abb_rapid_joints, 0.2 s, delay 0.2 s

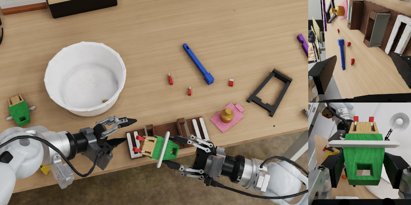R joints -48 42 -8 105 25 27 -20, 473 -15 160, 45 88 15, 76 -47 46, 52. L joints -33 -43 91 -82 10 -37 -2, 570 50 84, 23 -84 -50, -20 46 -86, 80. Camera 181 80 1010, 44 -11 -89, -24 -97 0
T_ROB_R: MoveAbsJ [-47.7,41.6,-8.4,104.8,24.8,27.4,-19.9], vmax, fine, tool0;
T_ROB_R: g_MoveTo 51.8;
T_ROB_L: MoveAbsJ [-33.1,-42.6,91.0,-81.5,10.1,-37.1,-1.7], vmax, fine, tool0;
T_ROB_L: g_MoveTo 79.6;

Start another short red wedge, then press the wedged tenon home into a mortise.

T_ROB_R: MoveAbsJ [-40.3,41.5,-7.1,101.6,-2.7,35.6,-19.8], vmax, fine, tool0;
T_ROB_R: g_MoveTo 11.4;
T_ROB_L: MoveAbsJ [-33.3,-42.6,91.4,-81.5,10.1,-37.1,-1.9], vmax, fine, tool0;
T_ROB_L: g_MoveTo 80.0;
